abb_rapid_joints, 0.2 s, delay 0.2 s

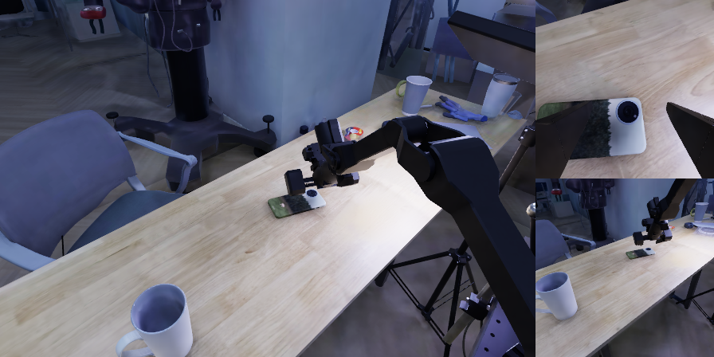R joints -31 156 109 -4 0 0, 538 -317 47, 55 -32 -77, -51 -86 0, 86. Camera 165 248 595, 54 -56 -62, -72 -70 0
MoveAbsJ [-30.5,155.5,109.0,-4.1,-0.1,0.5], vmax, fine, tool0;
g_MoveTo 86.0;

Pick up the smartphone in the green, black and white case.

MoveAbsJ [-33.8,166.9,130.3,-15.4,-0.2,0.4], vmax, fine, tool0;
